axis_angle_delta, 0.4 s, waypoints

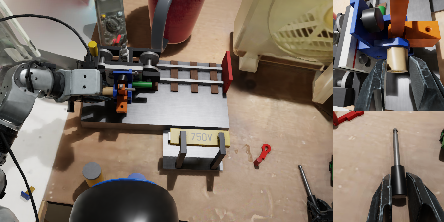R 133 -401 12, 85 6 -53, 9 -100 3, 16. L 369 58 95, 22 -77 -60, -93 3 -38, 22. Camera -3 -2 716, 46 -10 -88, -5 -99 9

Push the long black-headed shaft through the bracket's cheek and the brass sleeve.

right position: -1.0 -0.3 0.9; rotation: -0.13 0.99 0.11 1.8; gripper: 0.0
left position: 0.0 0.0 0.0; rotation: 0.25 -0.71 -0.66 0.1; gripper: 0.0
